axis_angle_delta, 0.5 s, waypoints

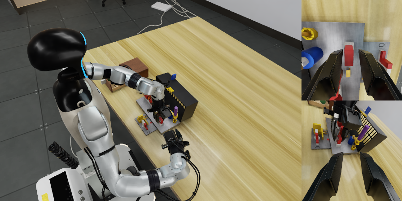R 266 -175 120, 44 84 -32, 87 -30 41, 27. L 285 -58 46, -1 -25 -97, -100 -4 2, 24. Camera -16 -480 790, 33 56 -76, 86 -51 0

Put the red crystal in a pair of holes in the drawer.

right position: 0.0 0.0 0.0; gripper: 2.7
left position: 0.2 0.0 0.0; rotation: -0.16 -0.97 -0.17 0.9; gripper: 0.0
